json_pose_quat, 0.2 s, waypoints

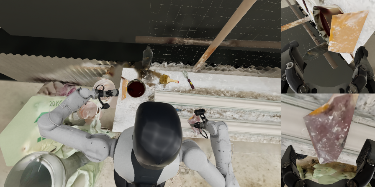R 206 -433 75, 22 10 -97, 28 -96 -3, 120. L 389 259 140, 22 -84 -50, 5 52 -85, 101. Camera 64 43 1172, 32 1 -95, 7 -100 1
{"right": {"position": [0.206, -0.433, 0.075], "rotation": [0.033, -0.983, -0.140, -0.117], "gripper": 0.120}, "left": {"position": [0.389, 0.259, 0.140], "rotation": [0.108, -0.033, 0.865, -0.490], "gripper": 0.101}}

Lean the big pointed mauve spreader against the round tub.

{"right": {"position": [0.201, -0.435, 0.070], "rotation": [0.032, -0.984, -0.139, -0.107]}, "left": {"gripper": 0.102}}
